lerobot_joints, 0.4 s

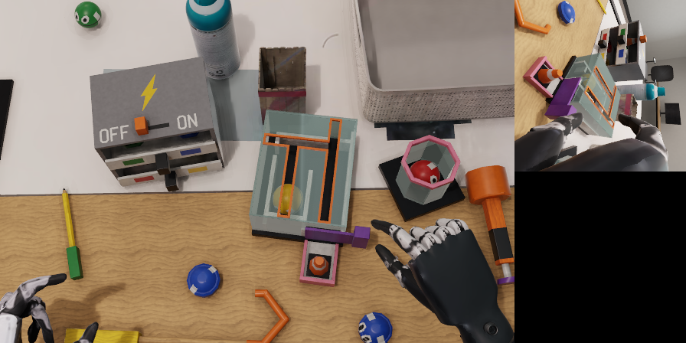R joints -7 -23 15 -14 -61 -11 -16, 411 -97 137, 55 72 -42, 42 20 89, 38, tips -17 89 169, -16 150 178, -33 104 137, -39 104 115, -53 104 115. L joints 13 23 11 -19 -4 -18 -5, 316 254 173, 30 -94 16, 72 33 61, 60, tips 41 96 151, 42 176 145, 50 117 107, 63 116 91, 86 113 82. Camera 192 -1 876, 38 6 -92, 2 -100 -6
{"right_j1.pos": -7.4, "right_j2.pos": -22.7, "right_j3.pos": 15.4, "right_j4.pos": -13.9, "right_j5.pos": -61.3, "right_j6.pos": -10.9, "right_j7.pos": -16.0, "right_grip.pos": 58, "right_thumb_x.pos": -16.9, "right_thumb_y.pos": 89.1, "right_thumb_z.pos": 168.6, "right_index_x.pos": -15.9, "right_index_y.pos": 149.7, "right_index_z.pos": 177.9, "right_middle_x.pos": -33.4, "right_middle_y.pos": 104.3, "right_middle_z.pos": 136.7, "right_ring_x.pos": -38.9, "right_ring_y.pos": 104.0, "right_ring_z.pos": 115.1, "right_little_x.pos": -53.4, "right_little_y.pos": 104.1, "right_little_z.pos": 114.7, "left_j1.pos": 12.9, "left_j2.pos": 23.3, "left_j3.pos": 10.7, "left_j4.pos": -19.4, "left_j5.pos": -3.9, "left_j6.pos": -18.4, "left_j7.pos": -5.3, "left_grip.pos": 100, "left_thumb_x.pos": 41.3, "left_thumb_y.pos": 96.4, "left_thumb_z.pos": 150.6, "left_index_x.pos": 42.2, "left_index_y.pos": 176.3, "left_index_z.pos": 145.3, "left_middle_x.pos": 50.1, "left_middle_y.pos": 116.7, "left_middle_z.pos": 106.6, "left_ring_x.pos": 62.7, "left_ring_y.pos": 115.9, "left_ring_z.pos": 91.3, "left_little_x.pos": 85.6, "left_little_y.pos": 113.5, "left_little_z.pos": 82.0}

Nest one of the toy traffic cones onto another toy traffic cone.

{"right_j1.pos": -11.1, "right_j2.pos": -27.6, "right_j3.pos": 28.0, "right_j4.pos": -10.7, "right_j5.pos": -90.1, "right_j6.pos": -8.1, "right_j7.pos": -25.3, "right_grip.pos": 57, "right_thumb_x.pos": -16.9, "right_thumb_y.pos": 89.1, "right_thumb_z.pos": 168.6, "right_index_x.pos": -15.9, "right_index_y.pos": 149.7, "right_index_z.pos": 177.9, "right_middle_x.pos": -33.4, "right_middle_y.pos": 104.3, "right_middle_z.pos": 136.7, "right_ring_x.pos": -38.9, "right_ring_y.pos": 104.0, "right_ring_z.pos": 115.1, "right_little_x.pos": -53.4, "right_little_y.pos": 104.1, "right_little_z.pos": 114.7, "left_j1.pos": 12.9, "left_j2.pos": 23.3, "left_j3.pos": 10.7, "left_j4.pos": -19.4, "left_j5.pos": -3.9, "left_j6.pos": -18.4, "left_j7.pos": -5.3, "left_grip.pos": 100, "left_thumb_x.pos": 41.3, "left_thumb_y.pos": 96.4, "left_thumb_z.pos": 150.6, "left_index_x.pos": 42.2, "left_index_y.pos": 176.3, "left_index_z.pos": 145.3, "left_middle_x.pos": 50.1, "left_middle_y.pos": 116.7, "left_middle_z.pos": 106.6, "left_ring_x.pos": 62.7, "left_ring_y.pos": 115.9, "left_ring_z.pos": 91.3, "left_little_x.pos": 85.6, "left_little_y.pos": 113.5, "left_little_z.pos": 82.0}
